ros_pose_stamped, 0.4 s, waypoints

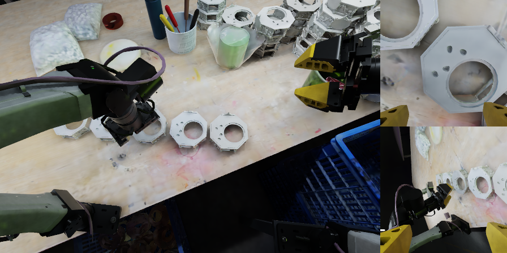R 301 -183 270, 27 85 -45, -19 -41 -89, 69. L 246 188 90, 16 12 -98, 71 -70 3, 70. Camera 56 2 554, 40 7 -91, 9 -99 -3
right_pose: {position: {x: 0.3006, y: -0.1832, z: 0.2705}, orientation: {x: -0.838, y: 0.154, z: -0.064, w: 0.520}}
right_gripper: {position: 0.0694}
left_pose: {position: {x: 0.2464, y: 0.1875, z: 0.0901}, orientation: {x: -0.916, y: -0.387, z: -0.100, w: 0.025}}
left_gripper: {position: 0.0703}

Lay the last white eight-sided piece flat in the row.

right_pose: {position: {x: 0.2997, y: -0.1839, z: 0.2702}, orientation: {x: -0.839, y: 0.153, z: -0.067, w: 0.517}}
right_gripper: {position: 0.0705}
left_pose: {position: {x: 0.2512, y: 0.2457, z: 0.1631}, orientation: {x: -0.954, y: -0.264, z: -0.139, w: 0.025}}
left_gripper: {position: 0.0714}
